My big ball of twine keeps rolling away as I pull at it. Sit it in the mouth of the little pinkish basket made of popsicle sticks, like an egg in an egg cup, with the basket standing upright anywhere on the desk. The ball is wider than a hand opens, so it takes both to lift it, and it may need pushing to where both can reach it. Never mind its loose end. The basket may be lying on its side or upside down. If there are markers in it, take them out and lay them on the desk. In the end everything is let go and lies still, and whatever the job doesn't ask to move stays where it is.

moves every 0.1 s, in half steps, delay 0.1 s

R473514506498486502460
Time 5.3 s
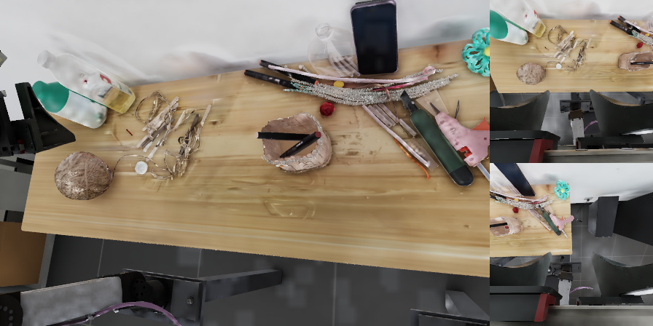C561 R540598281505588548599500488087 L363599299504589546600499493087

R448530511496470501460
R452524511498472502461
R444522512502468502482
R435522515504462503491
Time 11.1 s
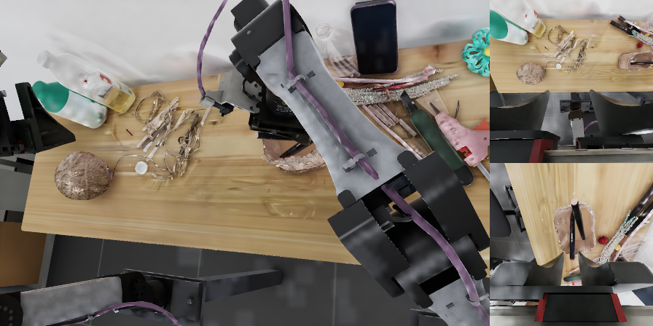C561 R459647298463591484509521597031 L363599299504589546600499493087

R501530504502502488500
R499530506504504488500
R501526504501504490500
R502526500501506492500
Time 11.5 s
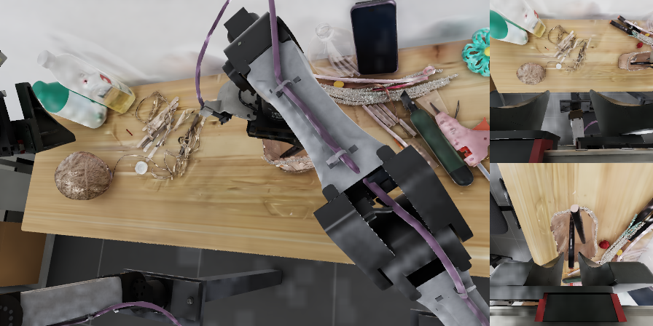C561 R457651298467593484507520598031 L363599299504589546600499493087

R504526499501506492500
R507528495499506492500
R510530489497504492500
R509530491497504494500
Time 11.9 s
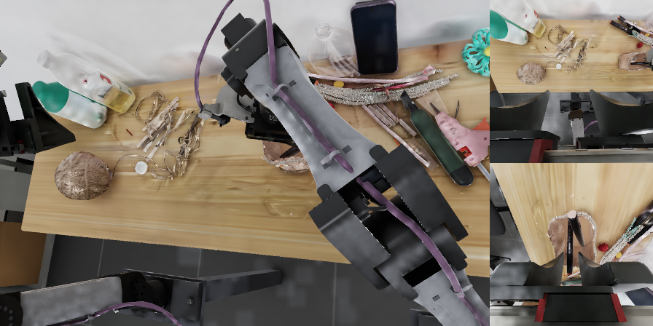C561 R455653298467593485508518598031 L363599299504589546600499493087

R509532491497504494500
R509526493497506494500
R509520491497506494500
R511516491497506494500
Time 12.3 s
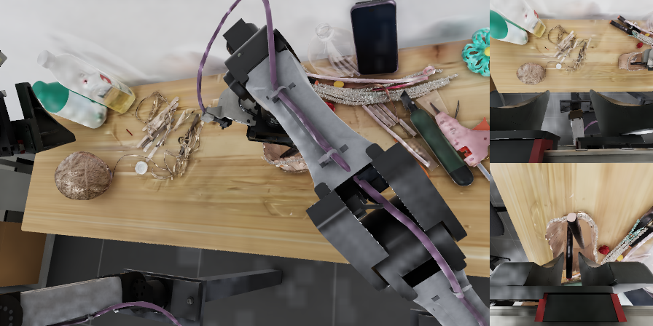C561 R455655298467593485508518598031 L363599299504589546600499493087

R511516491497504494500
R511514493497504494500
R511514493497504494500
R511510495499504494500
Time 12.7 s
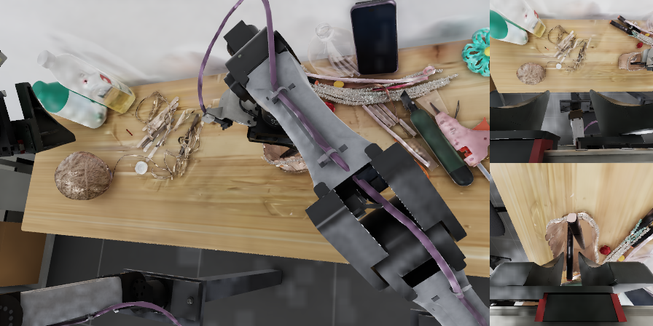C561 R455656298468593485509519598031 L363599299504589546600499493087

R508508497
R504502501
hold
hold
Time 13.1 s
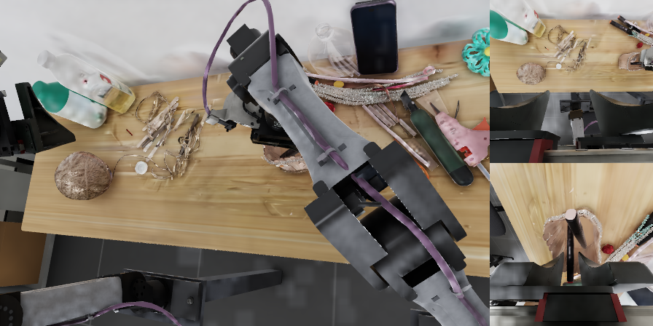C561 R457658297470594484511520597031 L363599299504589546600499493087

hold
hold
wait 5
R498496500500500500469
R498496500500500500469
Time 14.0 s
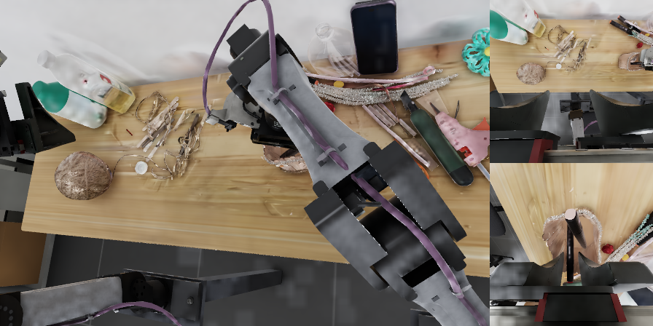C561 R457658297470594484511520597022 L363599299504589546600499493087

R498496502500500500486
R500496502500500500486
R498496502500500502486
R504476503
R510456503501500506490
R522428505504502517490
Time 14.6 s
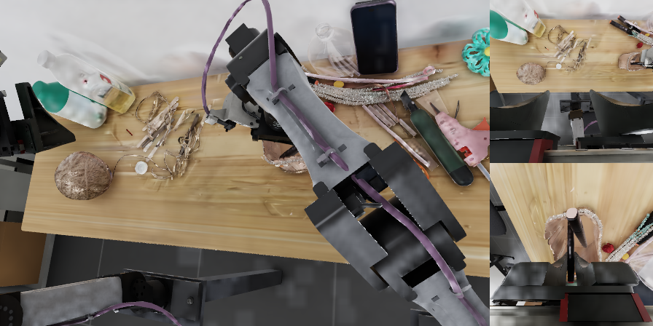C561 R457656297471594484511520597014 L363599299504589546600499493087

R532406504506504527490
R542388500511506540490
R548384489511506550490
R547418466511502552490
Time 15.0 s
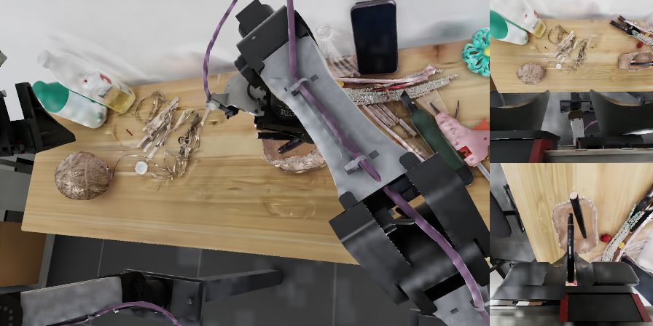C561 R462645297460591487513520597014 L363599299504589546600499493087

R541450453511498554490
R539482435511494552490
R538496429515494553490
R537510424515494551490
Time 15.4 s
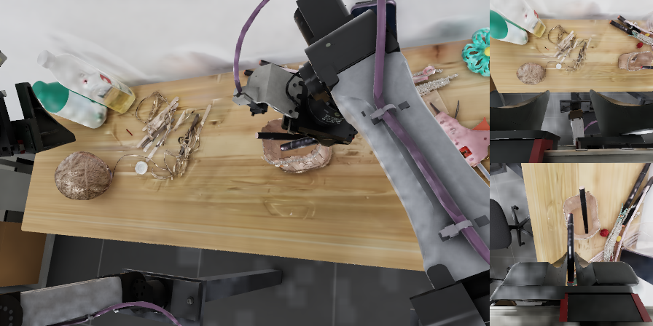C561 R470639292438579496511514598014 L363599299504589546600499493087

R537518422515492549490
R523514439511492538490
R518528446509492534490
R517540454512494532490
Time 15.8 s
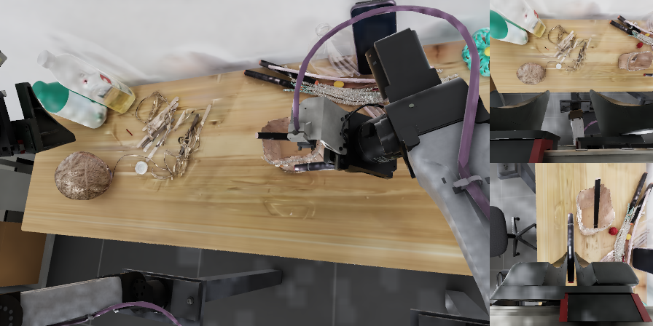C561 R476643282424565502509508599014 L363599299504589546600499493087

R523552449508494529490
R521558452509494525490
R516560458509494523490
R514558460509496519490
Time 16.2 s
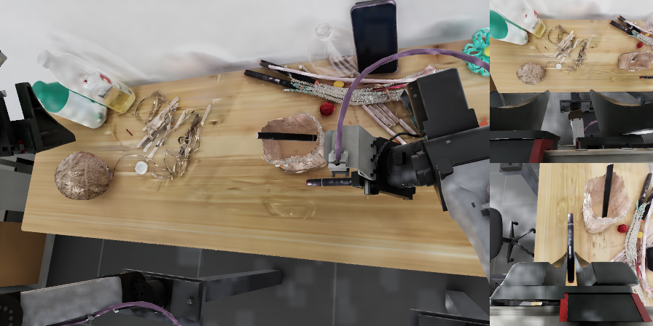C561 R480654276417556504508505600014 L363599299504589546600499493087

R508538469506496515490
R506534475502496512490
R502536482503496510490
R503544480499498510490
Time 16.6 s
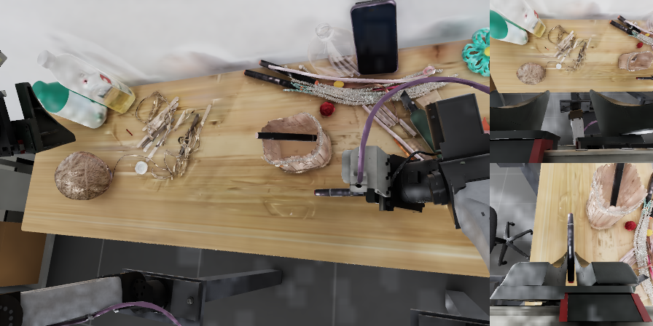C561 R482660274414551505506500600014 L363599299504589546600499493087

R503542478497498508490
R503532480497500508490
R502524482497500508490
R503522480495500507490
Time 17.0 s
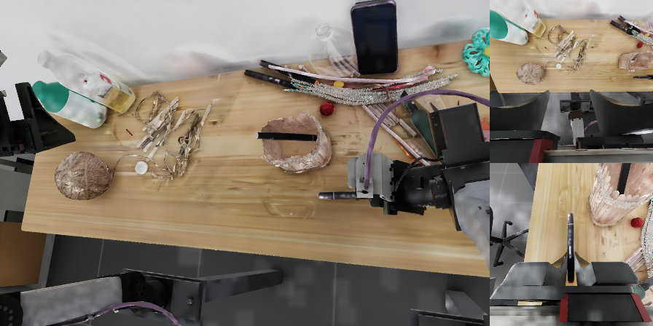C561 R482666273414550505506499600014 L363599299504589546600499493087

R502522482495500507490
R502524482495498505490
R502524482495498505490
R502520484497500506490
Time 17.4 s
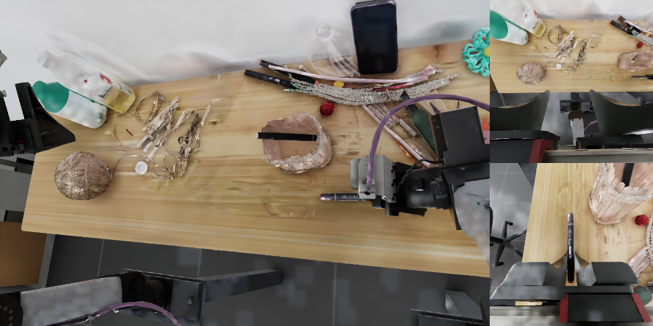C561 R482668273413550505506500600014 L363599299504589546600499493087

R502514484497500506490
R501510482495500505490
R501508482495500505490
R501508482495500505490
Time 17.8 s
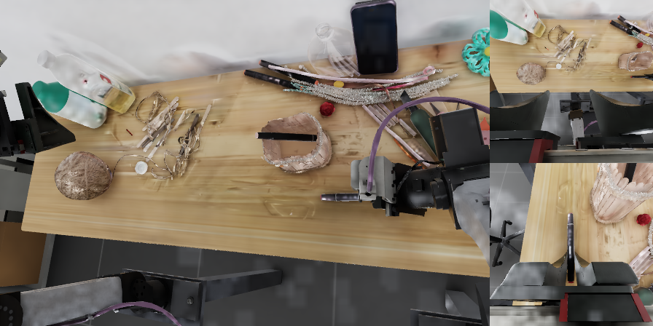C561 R482670273413550505505500600014 L363599299504589546600499493087

R502508482495500505490
R502506488497500506490
R501502494
hold
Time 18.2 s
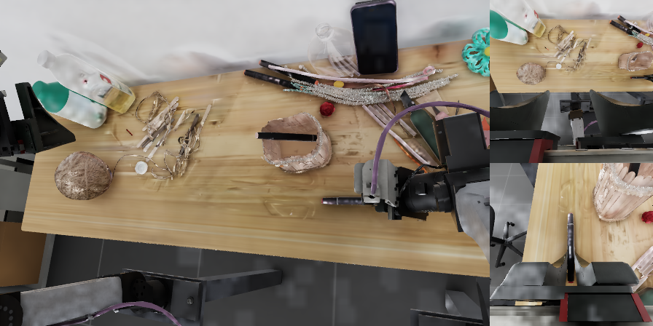C561 R482671271412548504506502600014 L363599299504589546600499493087

hold
hold
hold
hold
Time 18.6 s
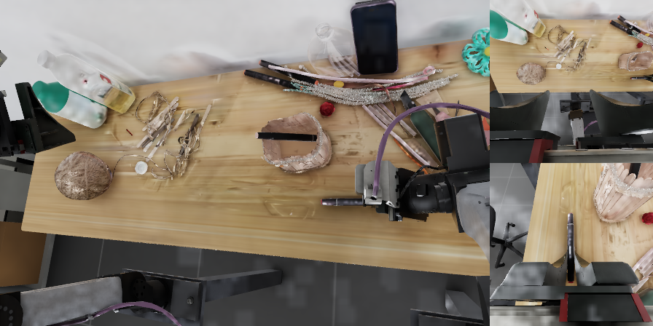C561 R482670271412547504505502600014 L363599299504589546600499493087

R500500500500500500540 L471512502500488500500
R500500500500500500540 L443524504500478500500
R500500500500500500540 L425532504500470500500
R502490500500500498535 L419530499500468502500
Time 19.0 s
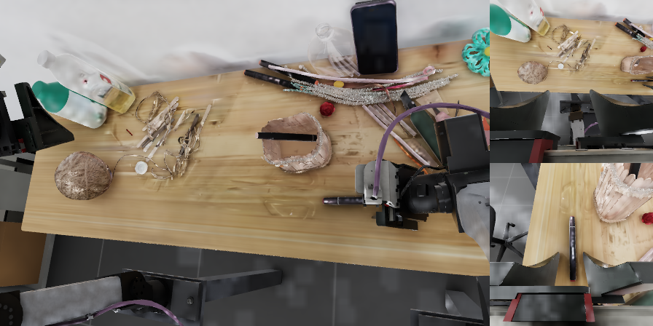C561 R482670271412547504505501600055 L358602300501589546600499500087

R504478501500500498529 L419526499500466502500
R506468503500500498513 L419526499502466502500
R508454513506502497500 L417530501502464502500
R507442523512502498500 L417534499498464500500
